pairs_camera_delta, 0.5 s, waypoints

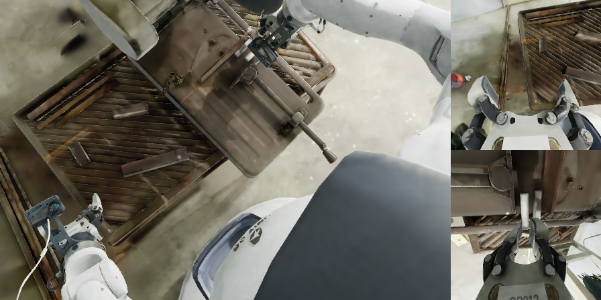R 95 -270 1103, -43 26 87, -68 -72 -12, 13. L -351 133 982, -45 -52 72, 84 -52 15, 126. Camera 1112, 0 -22 -98

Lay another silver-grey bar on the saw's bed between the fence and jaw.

R: position x=+1 y=+11 z=+12 rotation rx=-4.7 ry=+4.5 rz=-0.4 grip=-13
